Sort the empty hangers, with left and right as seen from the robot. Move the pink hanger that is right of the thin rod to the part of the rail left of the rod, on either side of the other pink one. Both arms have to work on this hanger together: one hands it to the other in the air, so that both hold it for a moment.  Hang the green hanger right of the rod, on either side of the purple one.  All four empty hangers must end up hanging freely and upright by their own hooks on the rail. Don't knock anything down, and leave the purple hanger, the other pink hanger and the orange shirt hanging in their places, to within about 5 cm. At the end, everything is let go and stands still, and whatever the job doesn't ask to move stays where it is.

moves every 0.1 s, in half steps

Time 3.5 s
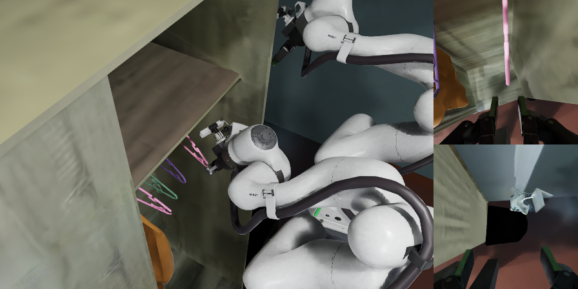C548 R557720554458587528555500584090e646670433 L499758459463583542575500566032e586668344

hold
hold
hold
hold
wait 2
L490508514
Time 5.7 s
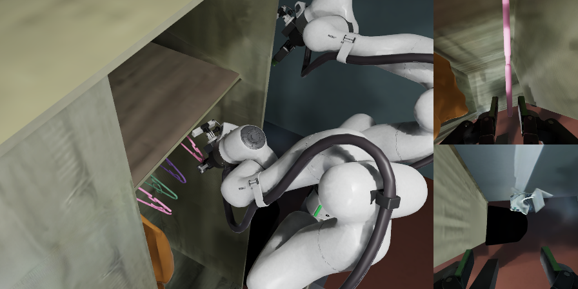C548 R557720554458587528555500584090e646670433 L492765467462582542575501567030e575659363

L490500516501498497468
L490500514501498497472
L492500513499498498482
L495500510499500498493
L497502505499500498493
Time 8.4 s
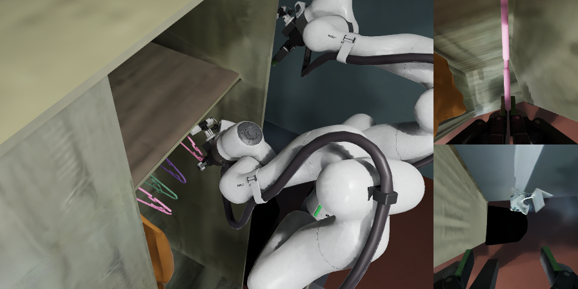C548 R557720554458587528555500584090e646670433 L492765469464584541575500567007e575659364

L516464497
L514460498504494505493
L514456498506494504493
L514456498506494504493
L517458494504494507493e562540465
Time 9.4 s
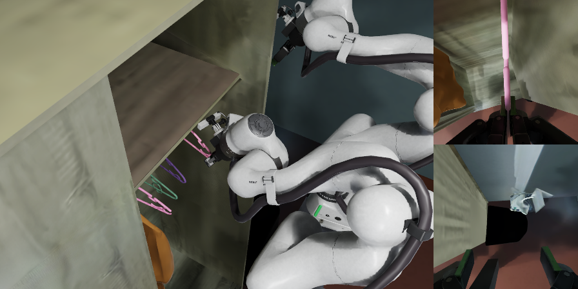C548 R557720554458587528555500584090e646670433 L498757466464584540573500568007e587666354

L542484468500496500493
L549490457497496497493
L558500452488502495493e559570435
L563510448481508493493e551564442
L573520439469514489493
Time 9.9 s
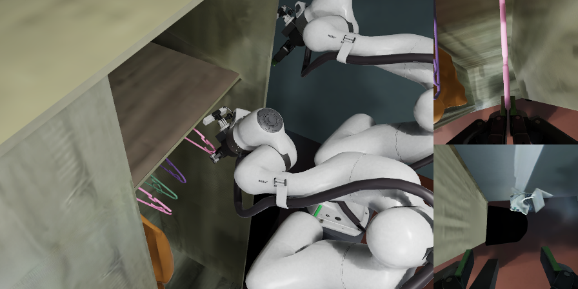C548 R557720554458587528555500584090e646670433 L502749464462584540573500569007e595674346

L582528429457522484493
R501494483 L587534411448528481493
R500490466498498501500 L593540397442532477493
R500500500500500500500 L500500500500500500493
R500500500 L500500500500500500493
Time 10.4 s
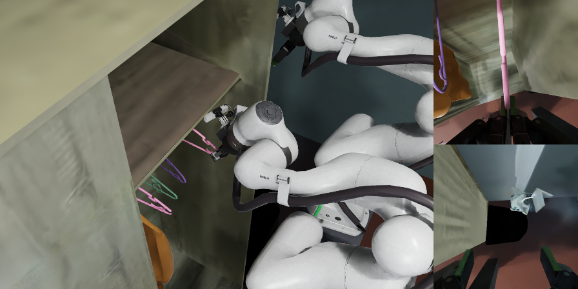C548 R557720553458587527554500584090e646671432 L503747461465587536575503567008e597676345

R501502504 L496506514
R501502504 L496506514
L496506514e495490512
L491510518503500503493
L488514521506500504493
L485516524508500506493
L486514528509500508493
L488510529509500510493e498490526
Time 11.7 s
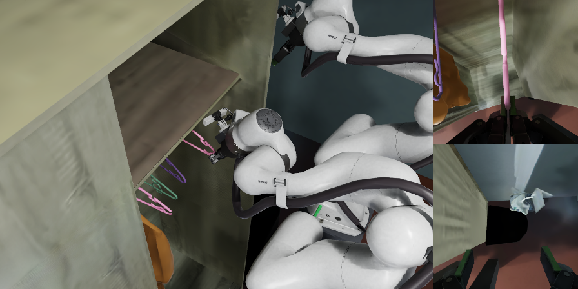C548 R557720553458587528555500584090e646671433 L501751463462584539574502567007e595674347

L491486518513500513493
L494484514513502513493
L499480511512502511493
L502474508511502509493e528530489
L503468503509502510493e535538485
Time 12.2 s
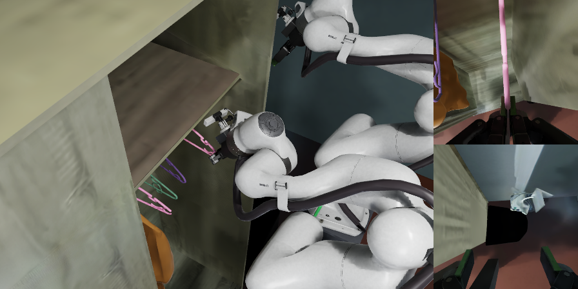C548 R557720553458587528555500584090e646671433 L501750464461582542574501567007e596675346

L504466499507500510493
L506468494505500509493
L508470493505500509493
L509476495504500507493
L512480492504500505493
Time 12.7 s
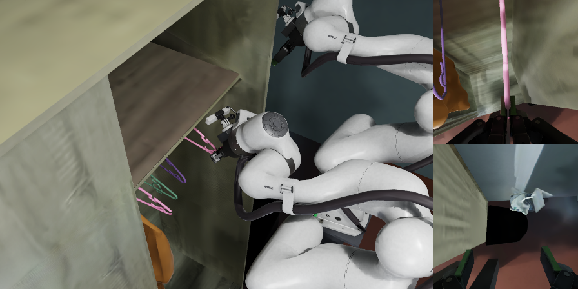C548 R557720553458587528555500584090e646671433 L502747462459581543574502567007e599679344

L516482491504500505493
L516486491e533546479
L514490491e528542483
L514496491
L510500493
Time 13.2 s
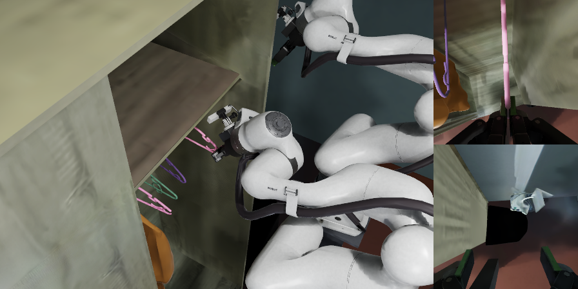C548 R557720553458587528555500584090e646671433 L502744462458580544573501568007e601682342

L511504494
L511506494
L511506494
L511506494
L511508494
L511508494
L511508494
L511508494
L511508494
L511508494
L504516501
L497526505
L490538507
L485550511
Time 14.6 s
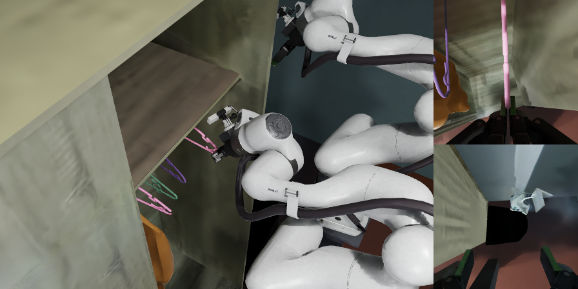C548 R557720553458587528555500584090e646671433 L502745462458579545573501568007e602683342

L480560517497502499493
L474554525
L475558527497502499493e462436577
L473562528497502497493e456436584
L474562529494502496493
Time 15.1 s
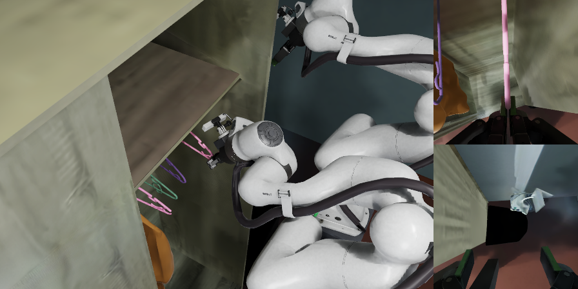C548 R557720553458587528555500584090e646671433 L498754463458580544574501568007e596674350

L474558531494502496493
L483546531496502495493
L485542530498502494493
L486540530
L486536528
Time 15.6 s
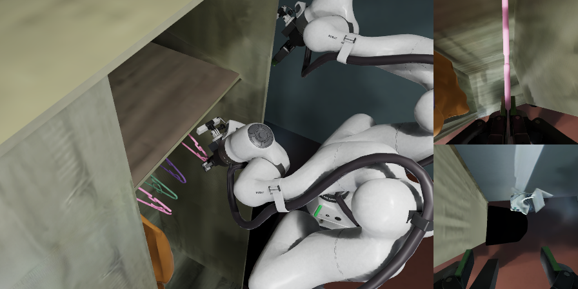C548 R557720553458587528555500584090e646671433 L495760465460581542574502567007e590667358

L490530526e465472555
L491528524499500496493e471478553
L490526522
L488526521
L488526521
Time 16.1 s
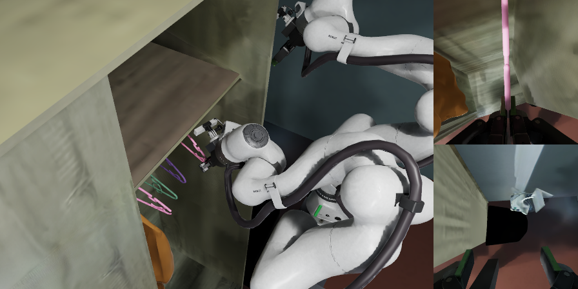C548 R557720553458587528555500584090e646671432 L493764467461582542574501567007e586664364

L490522520
L493518517
L494514514
L496510514
L497510511
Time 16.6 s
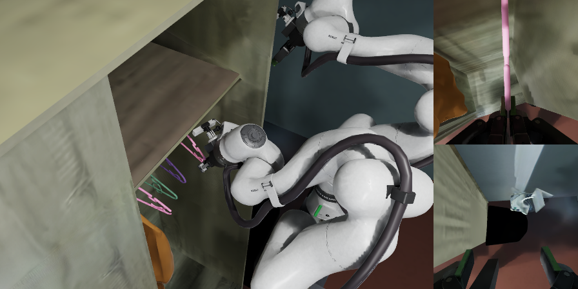C548 R557720553458587528555500584090e646671432 L492765468462583542575501567007e583662366

L497508511
L497508509
L498506507
L497502505
hold
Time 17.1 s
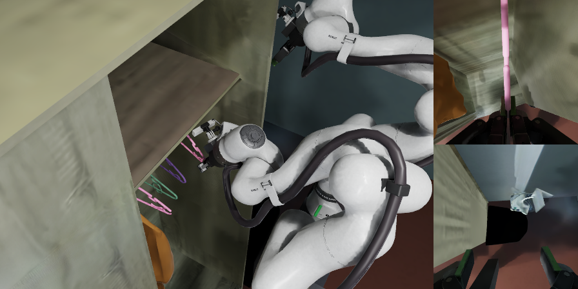C548 R557720553458587528555500584090e646671432 L492766469462583542574501567007e581661368

hold
hold
hold
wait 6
L500496500501500502517
L500496500501500502517
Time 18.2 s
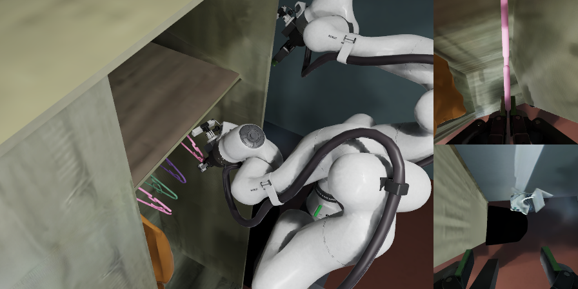C548 R557720553458587528555500584090e646671432 L492767469462583542574500567013e581661369

L500496500501500502516
L500496500501500502506
L500496500
L500496500
hold
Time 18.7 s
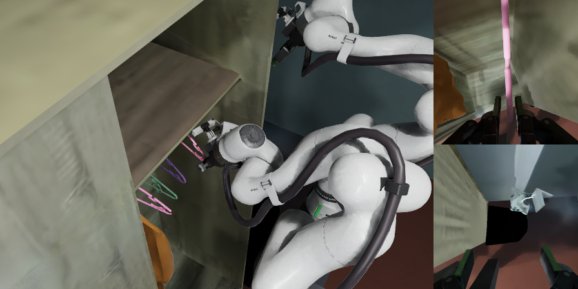C548 R557720553458587528555500584090e646671432 L492766469462583542575501567024e581661369

hold
hold
hold
hold
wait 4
L499502498499498498476
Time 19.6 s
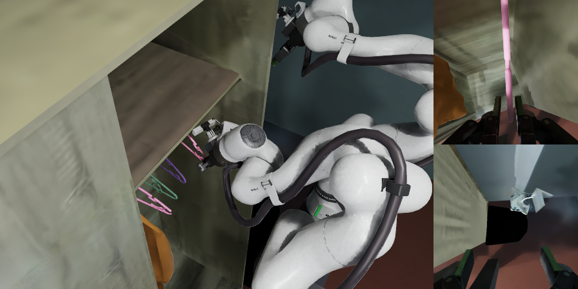C548 R557720553458587528555500584090e646671432 L492766469461582542575501567024e582662368

L499502498499498498476
L499502498499500498480
L499502498499500498490
L500502500499500498493
L500502500499500498493
L500502500499500498493
L500502500
L500500500
L500502500
L500502500
L500502500
L500502500
L502502499
L502502499
L502494499
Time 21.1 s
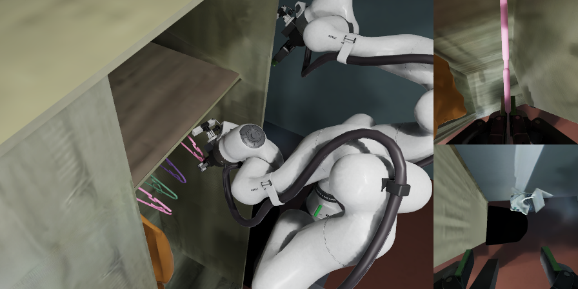C548 R557720553458587528555500584090e646671432 L492766469462582542574501567007e582662368

L502486499
L506480498
L506474498
L510470497
L511468494
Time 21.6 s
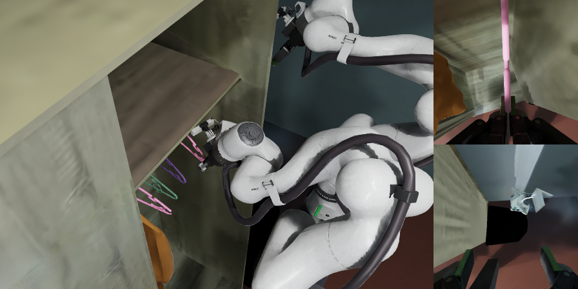C548 R557720553458587528555500584090e646671432 L492765468464584541574499567007e585663366

L513466494502500506493
L514466491502500508493e555538468
L513466487502500508493e556542465
L512468486502500508493
L512466484502500508493
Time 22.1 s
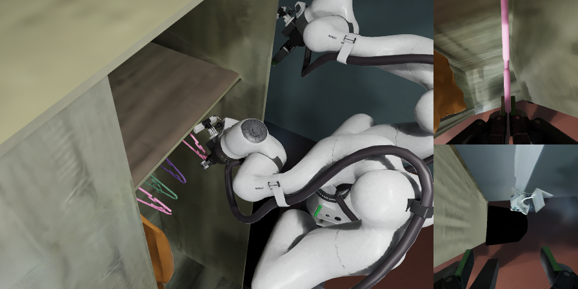C548 R557720553458587528555500584090e646671432 L494761467464584541574500567007e591668362

L514466485502500506493
L515466482502500506493
L515466482502500506493
L510472484502500508493
L505478488502500508493e532532475
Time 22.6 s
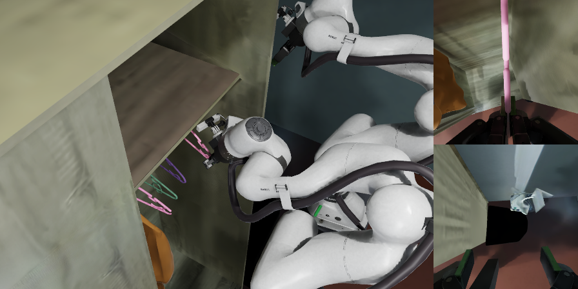C548 R557720553458587528555500584090e646671432 L497757465464584541574499567007e597673358

L501486491502500506493e522524484
L501488496
L499490498
L500490500
L500492500
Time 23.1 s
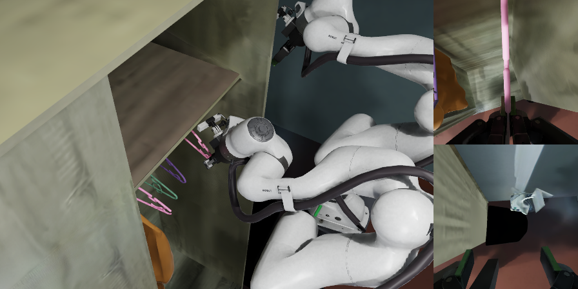C548 R557720553458587528555500584090e646671432 L497756464463583541574500567007e599675356

L502494499
hold
hold
hold
hold
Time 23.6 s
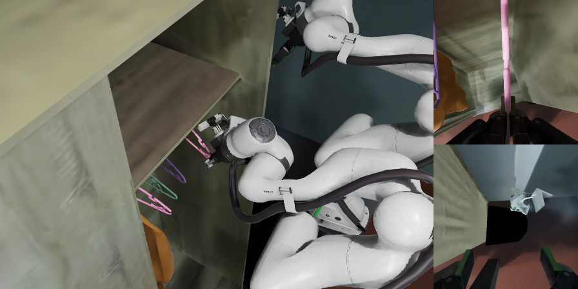C548 R557720553458587528555500584090e646671432 L497755464462582542574500567007e600676356

hold
hold
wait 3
R500500500500500500460 L506500492
R500500500500500500460 L514498485
R500500500500500500460 L524496476
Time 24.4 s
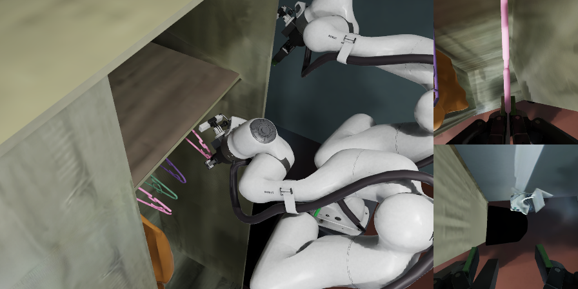C548 R557720553458587528555500584078e646671432 L498756463462583542574500567007e600676355

R500500500500500500460 L529494467
R500500500500500500460 L532492462497500499493
R500500500500500500466 L533490458e543574438
R500500500500500500476 L531486454495500497493e542578440
R500500500500500500485 L531482452494498496493
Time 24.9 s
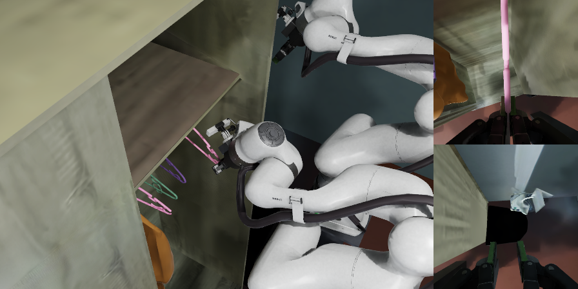C548 R557720553458587528555500584032e646671432 L504756458464584540575501566007e606685347

R500500500500500500494 L528480457487504494493
L526482462482508491493
L528480462475514489493
L534474462470520485493e500498500
R499492484 L536462457467526483493e495490504
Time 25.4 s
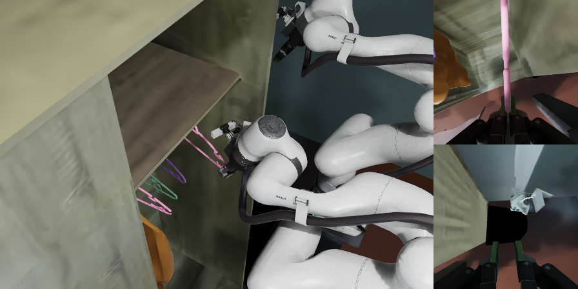C548 R557720553458587528555500584026e646671432 L510755450471590531578503562007e609693342

R498486467 L534450449467530481493
R499476439498496501500 L520444439471530482493
R500468416496494501500 L509444430474530483493
R504458387496492501500 L496446415480534483493
R503452367495490504500 L487448401482536485493
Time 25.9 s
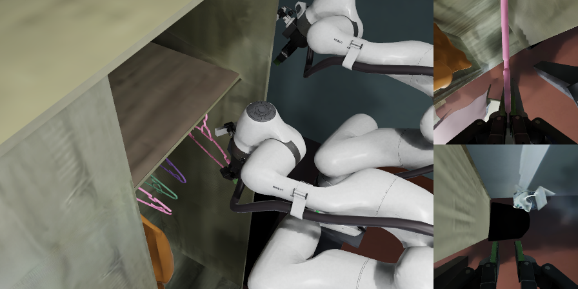C548 R556716544459588526553499585026e649675428 L516749439487597518589503546007e607691340

R509448352496488506500 L476450388488542483493
R513450345496488506500 L471452379494544483493
R520454340497486505500 L466456376501546483493
R521458338497484505500 L464462375505546484493
R517468337497482505500 L462470382510544486493
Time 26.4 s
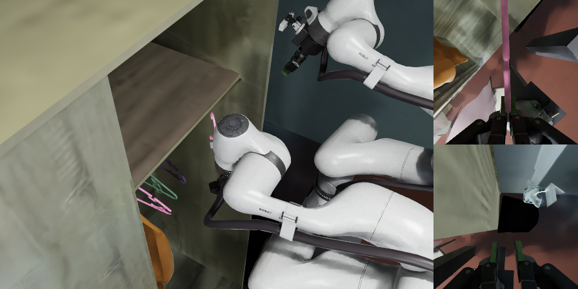C548 R559705514458588521545501589026e657694416 L512742416504598517598492518007e605691334

R509474339497480503500 L462476388515540489493
R494486338498476501500 L460478395522534491493
R483496337497476497500 L457480400525530494493
R471510343498476494500 L452480402534528495493
R465522352498478492500 L450478403539526498493
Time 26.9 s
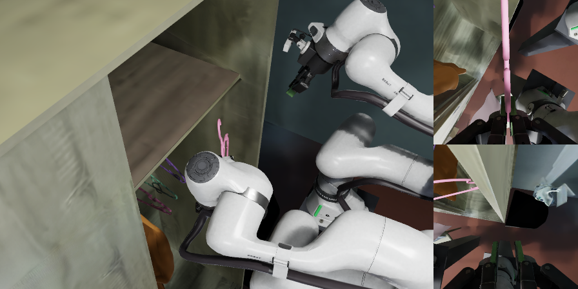C548 R558703488458589516535500594026e663708412 L507739401514595530599486497007e604693331

R459538372495480491500 L448478403544522499493
R457550392495482491500 L448480405546520498493
R449566413494486494500 L450484409547516497493
R441580427492488494500 L450490411547512497493
R425594438492492494500 L452496415547508497493
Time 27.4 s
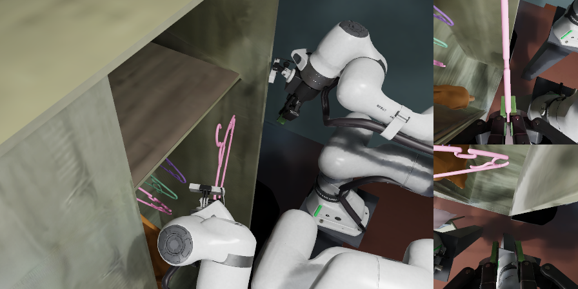C548 R549714467463592511525499597026e665711414 L498735387519578560598492480007e602696325

R411604445492494494500 L454502416547506495493
R401608446492498494500e495438529 L460510421547502495493
R394608444491502490500e479410528 L463514424546500493493
R391604434491506490500 L468518433546496493493
R388600427490508489500 L472518440546494493493
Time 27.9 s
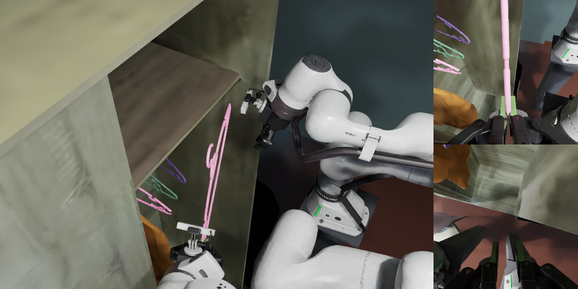C548 R534733460467594510527499596026e664706415 L493735378520556580597498477007e599697320

R386594419491510490500 L474518445546490492493
R384592413491512490500 L478518450548488491493
R376580410492516494500 L479518454549486490493
R369568406492518496500 L481520454549486490493
R364550409492518501500 L481522456549484490493
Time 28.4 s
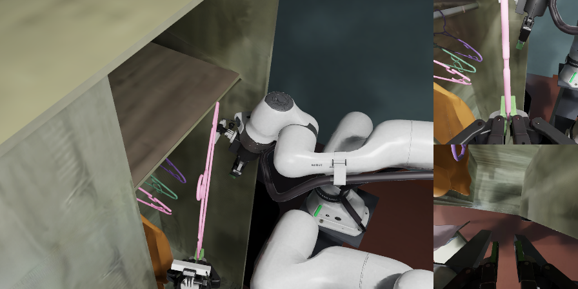C548 R513752446471595514538498593026e649688413 L490737372514524596599502485007e598703315

R360538413491516505500 L482522457549484490493
R364522418491514511500 L485524459548484491493
R370512422493512517500 L485524461548484491493e497540478
R379498430497510522500 L488522462542484493493e500542481
R387488436500508527500 L488520464540484493493
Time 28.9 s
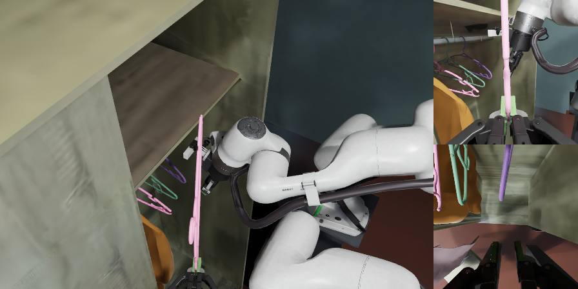C548 R491757436464592518546501589026e631679407 L489739369507493600600501494007e598709312

R404484443505504530500 L490516468532486494493
R421482445507504529500 L491516471526488496493
R443484453509502527500 L492514475515492495493
R457484459508502525500 L493514477508494498493
R470484472506502519500 L493514479
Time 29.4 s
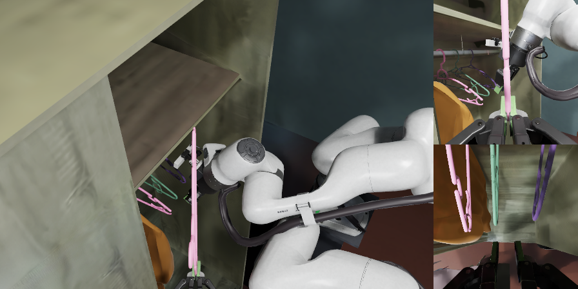C548 R481757429453585523548502588026e626681403 L488739367502480598600501498007e599715311

R479484481502500514500 L493514479
R483484487501500508500e502510493 L494516481
R486484490500500506500 L494514483
R486486490 L499512490
R488486489 L501510496
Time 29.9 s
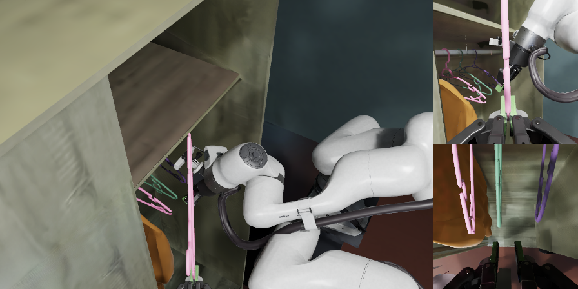C548 R479756428450583525548502588026e627683401 L487740365500479598600500500007e599715310

R488488489 L502508499
R493490490 L503506503
R496494493 L505506503
L505506503
L505504503
